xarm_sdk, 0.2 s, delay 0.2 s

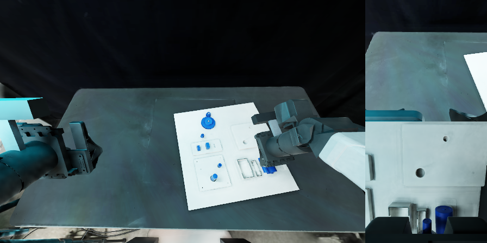R 354 -248 61, 19 3 -98, 17 -98 0, 12. L 338 258 233, 75 2 -67, 2 -100 -1, 74. Camera 232 14 552, 51 3 -86, 1 -100 -2
right.set_servo_cartesian([354.3, -248.0, 61.3, 179.9, -11.3, 10.1])
right.set_gripper_position(132)
left.set_servo_cartesian([337.8, 258.0, 232.6, -179.4, -48.3, 0.8])
left.set_gripper_position(850)

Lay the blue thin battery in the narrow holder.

right.set_servo_cartesian([350.0, -238.9, 52.5, 179.8, -12.0, 9.7])
right.set_gripper_position(3)
left.set_servo_cartesian([337.8, 258.0, 232.6, -179.5, -48.2, 1.0])
